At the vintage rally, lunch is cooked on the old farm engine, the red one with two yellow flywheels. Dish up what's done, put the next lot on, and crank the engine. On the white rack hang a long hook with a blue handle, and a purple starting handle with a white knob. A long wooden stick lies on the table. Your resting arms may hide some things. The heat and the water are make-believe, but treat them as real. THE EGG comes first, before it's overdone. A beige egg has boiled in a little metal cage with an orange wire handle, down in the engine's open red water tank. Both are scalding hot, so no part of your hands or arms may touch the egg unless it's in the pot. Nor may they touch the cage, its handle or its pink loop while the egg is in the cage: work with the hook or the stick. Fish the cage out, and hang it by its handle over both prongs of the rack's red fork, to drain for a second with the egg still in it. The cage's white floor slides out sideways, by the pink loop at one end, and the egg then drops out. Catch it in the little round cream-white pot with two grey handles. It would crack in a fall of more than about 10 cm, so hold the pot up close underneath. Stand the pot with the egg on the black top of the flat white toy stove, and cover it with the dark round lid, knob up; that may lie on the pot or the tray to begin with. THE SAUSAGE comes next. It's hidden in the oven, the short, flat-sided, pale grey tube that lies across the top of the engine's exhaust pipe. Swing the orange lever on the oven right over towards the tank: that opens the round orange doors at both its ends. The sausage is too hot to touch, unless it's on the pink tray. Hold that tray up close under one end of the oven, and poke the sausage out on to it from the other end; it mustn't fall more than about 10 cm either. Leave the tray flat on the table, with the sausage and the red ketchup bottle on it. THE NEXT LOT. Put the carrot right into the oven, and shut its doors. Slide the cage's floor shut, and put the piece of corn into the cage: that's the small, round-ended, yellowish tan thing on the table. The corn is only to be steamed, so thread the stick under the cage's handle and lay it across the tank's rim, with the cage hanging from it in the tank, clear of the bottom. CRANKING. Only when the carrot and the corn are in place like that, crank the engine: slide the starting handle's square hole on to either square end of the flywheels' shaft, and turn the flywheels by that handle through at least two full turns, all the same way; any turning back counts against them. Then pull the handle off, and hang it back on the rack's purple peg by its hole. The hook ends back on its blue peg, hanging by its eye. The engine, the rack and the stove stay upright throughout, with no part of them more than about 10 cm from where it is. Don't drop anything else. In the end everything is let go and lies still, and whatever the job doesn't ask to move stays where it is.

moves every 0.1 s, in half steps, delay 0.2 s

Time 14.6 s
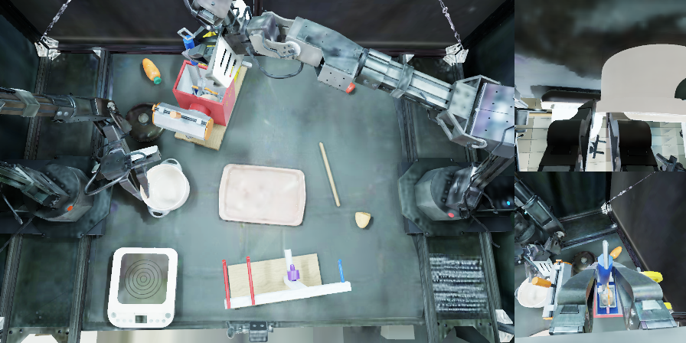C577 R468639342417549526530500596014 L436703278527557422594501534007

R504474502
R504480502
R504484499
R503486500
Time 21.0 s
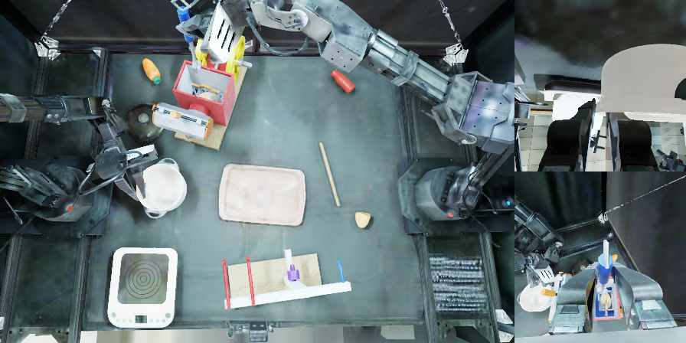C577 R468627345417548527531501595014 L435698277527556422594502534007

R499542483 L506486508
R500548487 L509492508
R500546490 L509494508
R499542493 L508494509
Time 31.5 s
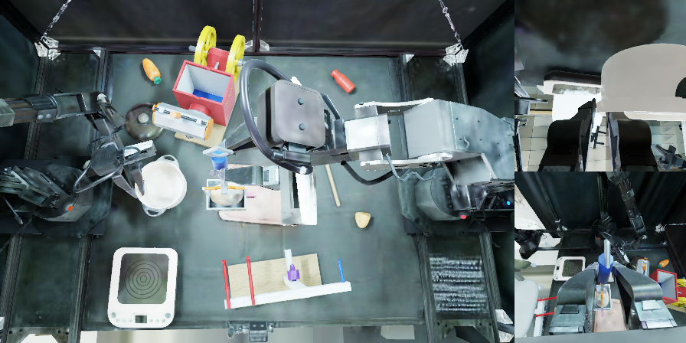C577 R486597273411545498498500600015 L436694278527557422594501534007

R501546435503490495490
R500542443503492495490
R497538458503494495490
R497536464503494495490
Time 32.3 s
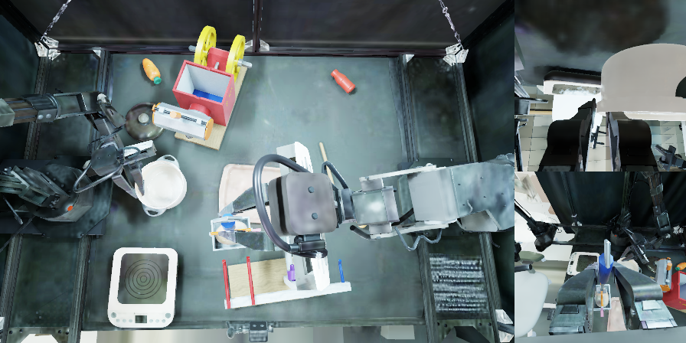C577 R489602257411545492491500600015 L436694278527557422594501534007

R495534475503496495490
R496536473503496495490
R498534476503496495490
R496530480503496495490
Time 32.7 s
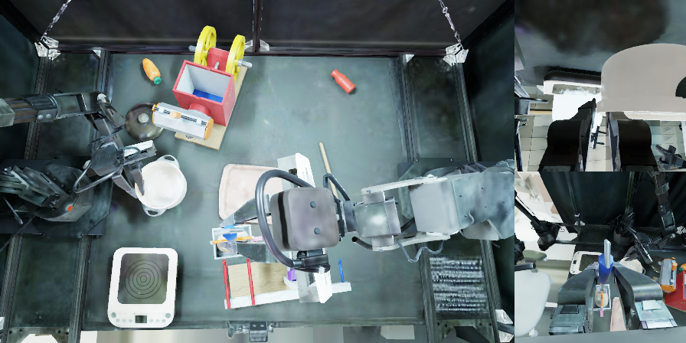C577 R489603254411545490489500599015 L436694278527557422594501534007

R493530485503498495490
R494528489503498495490
R494528489503498495490
R494530489503498495490
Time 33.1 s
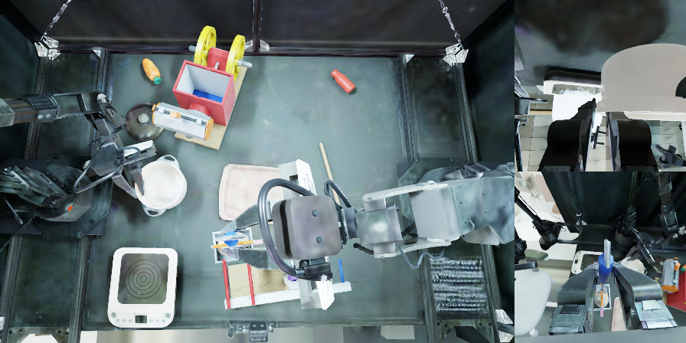C577 R490603252411545490489500599015 L436694278527557422594501534007

R494528489503498495490
R494522492503498495490
R494520492503498495490
R493516495
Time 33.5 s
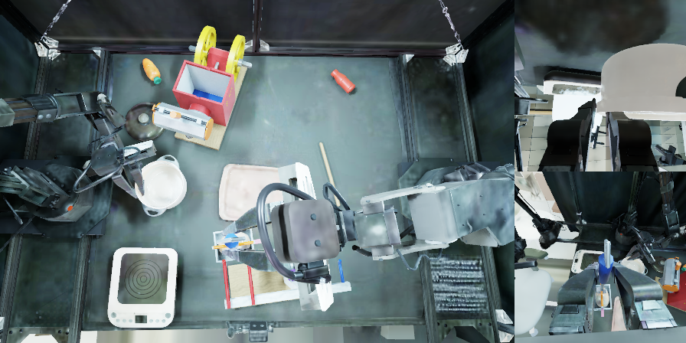C577 R490604252411545490488500599015 L436694278527557422594501534007

R495512497
R497504500
hold
hold
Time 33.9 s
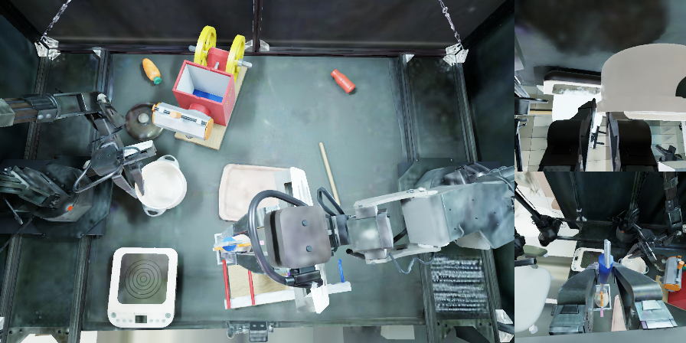C577 R489607251412547490488499599015 L436694278527557422594501534007

hold
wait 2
R499496493
R500500482502502499490
R501496473
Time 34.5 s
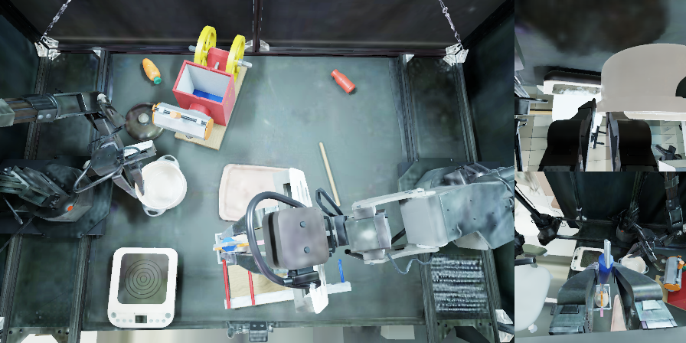C577 R489607251413547490487498599015 L436694278527557422594501534007

R504498463
R505498465
R505500468
R504498471
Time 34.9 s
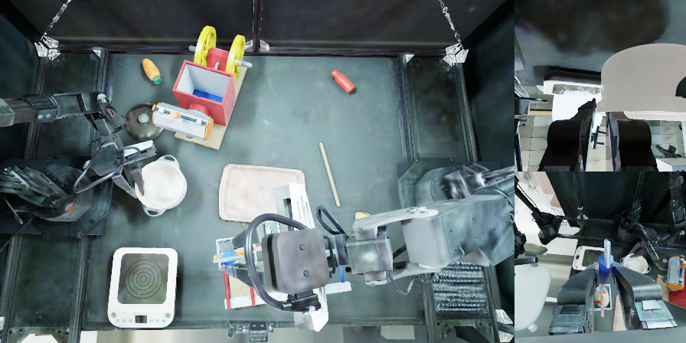C577 R489607246413548490488497599015 L436694278527557422594501534007

R504498476
R503498482
R502498483
R501500486
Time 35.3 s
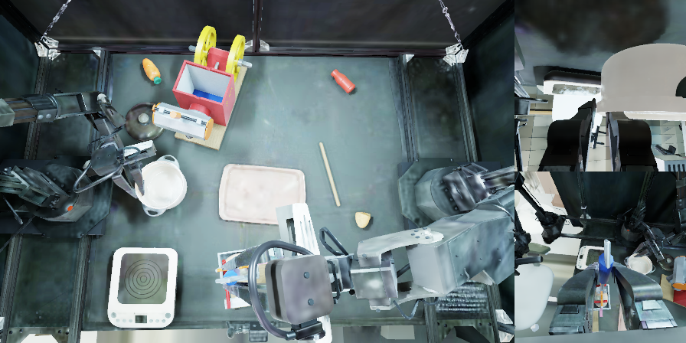C577 R490608241413548490487497599015 L436694278527557422594501534007

R501504489
R499510496
R500516500
R498524501
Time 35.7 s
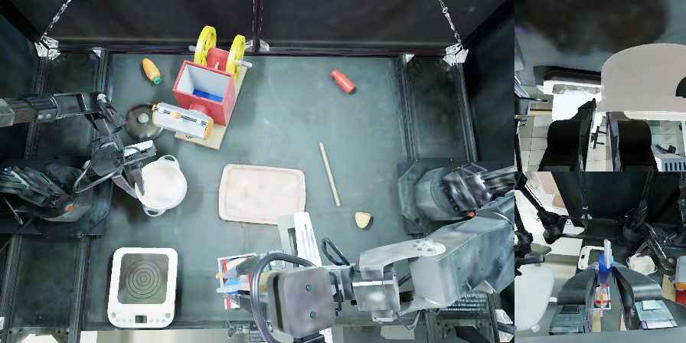C577 R490608239413548490488497599015 L436694278527557422594501534007

R503522503
R504516505
R505510506
R506508508
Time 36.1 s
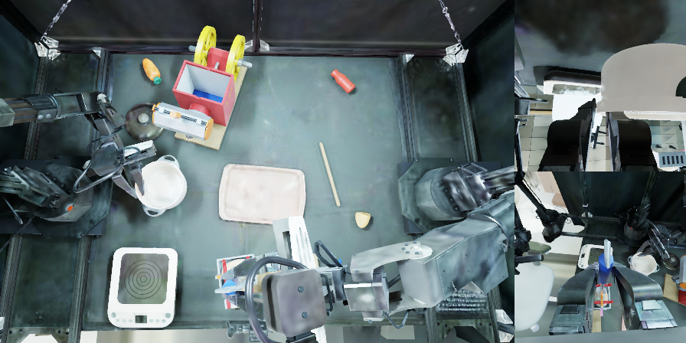C577 R489613238413549490487497599015 L436694278527557422594501534007

R505508506
R506508508
R506502508
R508498506
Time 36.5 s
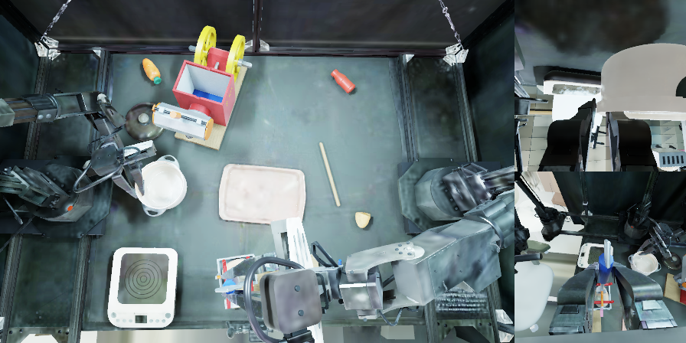C577 R489616238413549490487497599015 L436694278527557422594501534007

R508494506
R507494505
R507494505
R506494508
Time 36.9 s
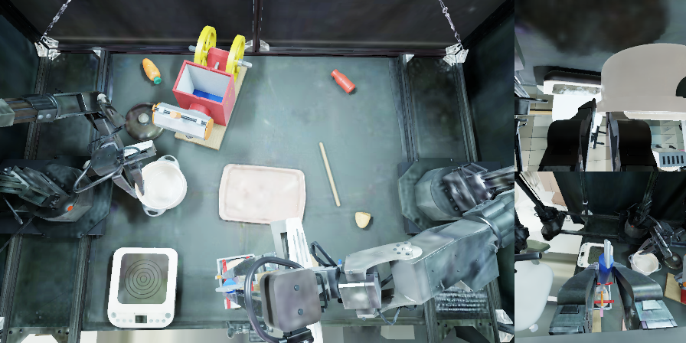C577 R489617238413549490487497599015 L436694278527557422594501534007

R505494506
R503496503
hold
hold
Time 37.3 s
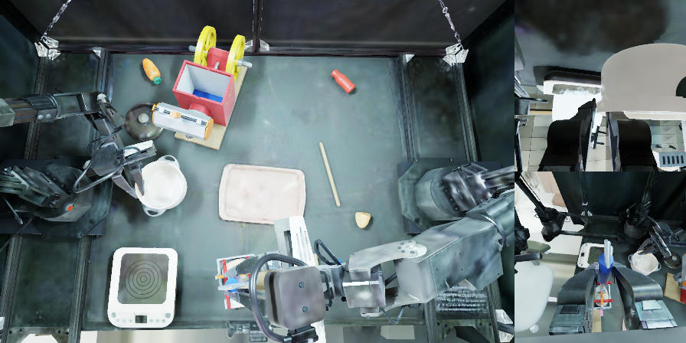C577 R490616239413548490487497599015 L436694278527557422594501534007

hold
R501502494 L512480480501512502494
R503502487 L525460461501524502494
R503502485 L527454454502528499494
R504502479 L529448453500530497494
R503502475500496500490 L530444455500532497494
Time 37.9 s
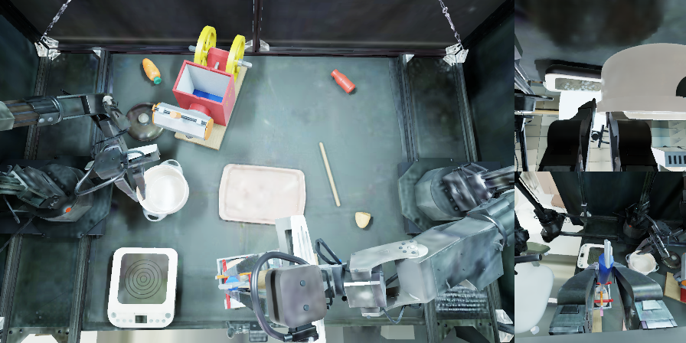C577 R490615239413548491489498599015 L438690274520557421596503526007

R501500479 L525452461500528497494
R498502478 L530452460500528497494
R499502477 L536446458500528497494
R498504476 L533450458499528496494
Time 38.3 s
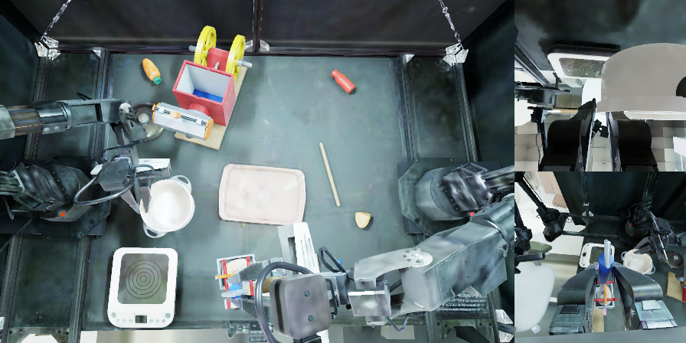C577 R491615237413548490488498599015 L442682267506557418600503509007

R496502483 L541452464499532496494
R496502488 L551452471500536497494
R495482491 L563472492500542497494
R495466494 L567492515500544497494
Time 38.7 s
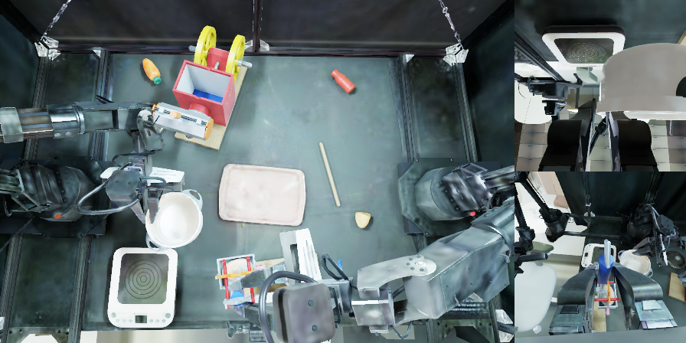C577 R491615235412547490487498599015 L448674261492557418600502491007

R497458490 L566522527502536499494
R500462490 L560542523502530499494
R500472490 L551544515502524499494
R515486490 L549542494502522499494
